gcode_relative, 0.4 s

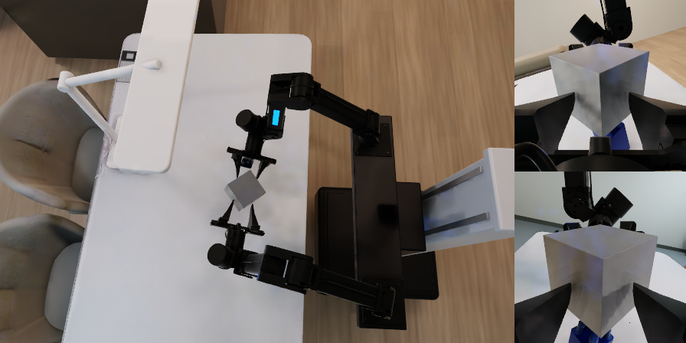R 388 -115 164, 16 99 -1, 96 -15 24, 55. L 402 -20 169, -13 -99 -7, -96 14 -26, 56. Camera 345 213 1322, 1 -29 -96, -100 -3 0

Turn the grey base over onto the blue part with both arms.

T1 G91 G1 X9.6 Y-8.3 Z-15.4 A0.6 B7.5 C-1.1 S53.3
T2 G91 G1 X10.3 Y-8.6 Z-15.1 A1.4 B7.5 C-0.2 S53.6
